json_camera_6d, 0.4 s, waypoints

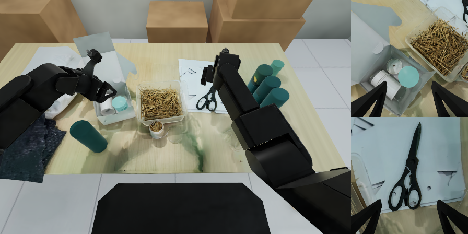R 168 -133 652, 5 20 98, 97 22 -10, 82. L -243 -101 552, 35 -3 94, 82 50 -29, 66. Base. Camera 612, 1 -50 -86
{"right": {"position": [0.168, -0.133, 0.652], "rotation": [0.231, -0.955, 0.187, 0.972, 0.216, -0.098], "gripper": 0.082}, "left": {"position": [-0.243, -0.101, 0.552], "rotation": [0.456, -0.868, -0.198, 0.818, 0.497, -0.290], "gripper": 0.066}, "base": [0.000, 0.000, 0.000]}

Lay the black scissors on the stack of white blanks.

{"done": true}
